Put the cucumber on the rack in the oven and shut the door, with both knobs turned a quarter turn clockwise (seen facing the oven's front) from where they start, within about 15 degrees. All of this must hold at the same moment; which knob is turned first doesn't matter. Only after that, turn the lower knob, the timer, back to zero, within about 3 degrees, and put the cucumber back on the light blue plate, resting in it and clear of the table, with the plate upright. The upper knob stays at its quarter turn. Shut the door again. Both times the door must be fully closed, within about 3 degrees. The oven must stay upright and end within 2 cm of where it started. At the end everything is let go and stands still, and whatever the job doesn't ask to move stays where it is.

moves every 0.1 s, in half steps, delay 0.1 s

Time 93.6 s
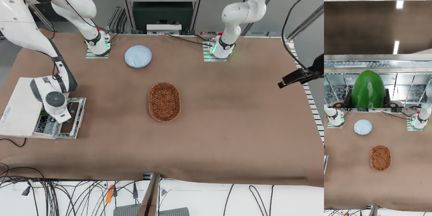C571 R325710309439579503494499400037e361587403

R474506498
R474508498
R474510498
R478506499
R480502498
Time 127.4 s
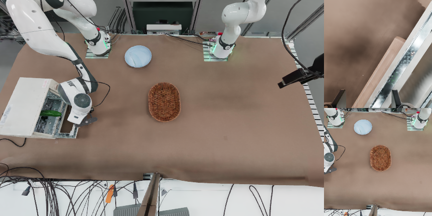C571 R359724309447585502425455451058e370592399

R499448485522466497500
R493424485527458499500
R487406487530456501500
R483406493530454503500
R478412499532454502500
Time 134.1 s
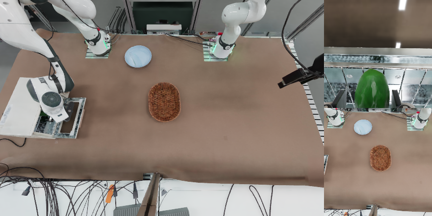C571 R320712310439579504495501400058e357588403

R501498496
hold
hold
hold
hold
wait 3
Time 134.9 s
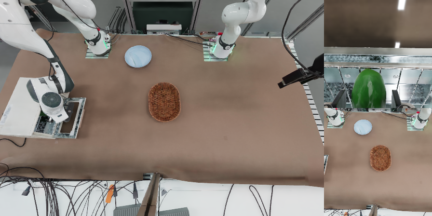C571 R320712309439579503495500400058e357588403

R501498502500500500460
R501498502500500500460
R501498502500500500460
R501498502500500500460
R501498502500500500462
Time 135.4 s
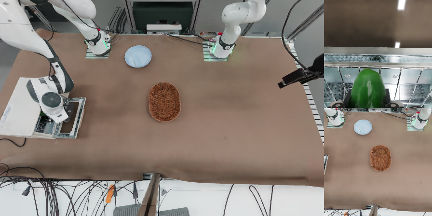C571 R320712309439579503495500400038e357588403

R501498502500500500463
R501498502500500500463
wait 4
R513484502
R527472499
R554464499
R580460499
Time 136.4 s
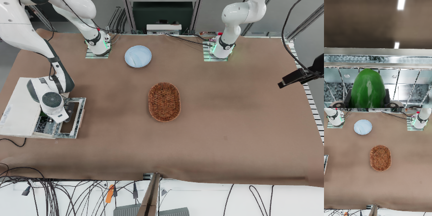C571 R322711308439579503496500400037e358588403

R583462504
R593472507
R595480508501506496490
R597486508501506496490
R577490508501506496490
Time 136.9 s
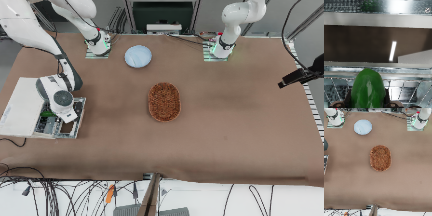C571 R337706307437578501498500400037e363587404

R577492515501506496490
R579494522503508495490
R589492527503508495490
R594492542503506495490
R594490553501506496490
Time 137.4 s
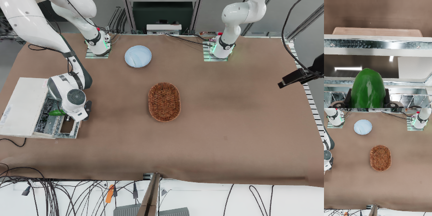C571 R352705308437578501498500400037e368586404

R587488566501506496490
R560488560503506495490
R554488573503506495490
R554488579503506495490
R562490591503506497490
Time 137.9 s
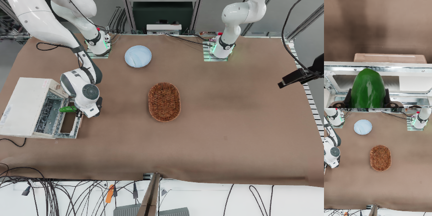C571 R366705315438578501498499400037e372585406

R550490580501506497490
R551492584501506497490
R551492589501506497490
R554494598503506497490
R543492585503504497490
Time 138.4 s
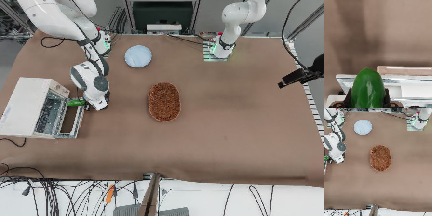C571 R376705326437578501497499400037e375581411

R544492589501504497490
R543492591501506496490
R550494599501506496490
R539494586501506496490
R542492587
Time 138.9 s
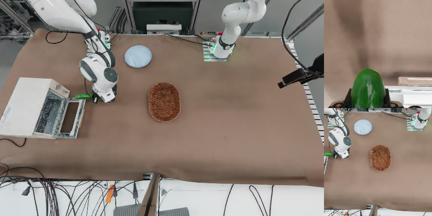C571 R385706338438578501497500400037e377578416

R545494590
R549496597501504497490
R540494582
R541492585
R542492589501506497490
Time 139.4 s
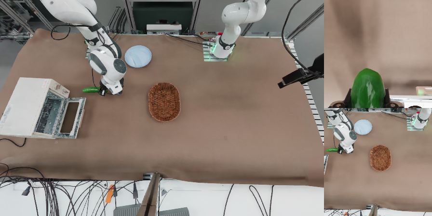C571 R394707350438578501498499400037e380576420

R547492596501506497490
R535490581501506497490
R536490583
R537492587501506497490
R544494595502506499490
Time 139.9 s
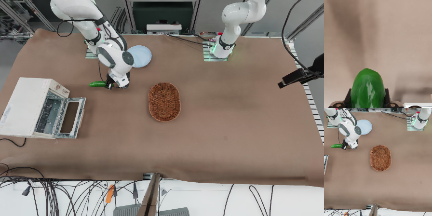C571 R403708362438579501498499400037e382574424

R535492581
R536490583
R539492586
R544492593501506497490
R533490580
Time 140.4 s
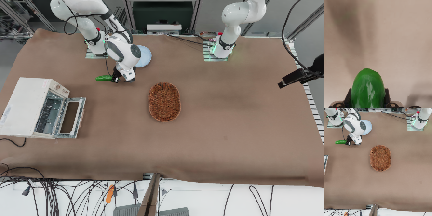C571 R412709374438578502497500400037e385573427

R535490581
R536490583
R543492591
R532490576
R535492579
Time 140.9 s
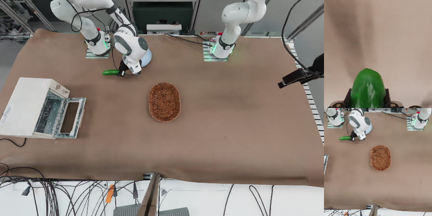C571 R421709387439579501497500400037e388573429

R535494581
R542496589
R534496575
R537498578
R540500583504506501490
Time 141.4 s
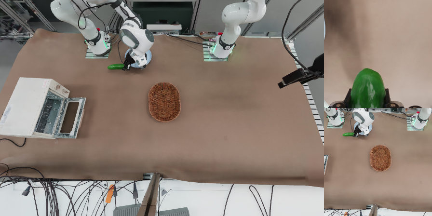C571 R429709398439579500498499400037e391573432

R547504592504506501490
R539504578504506501490
R543506578504506501490
R548508581506508500490
R557508589507508502490
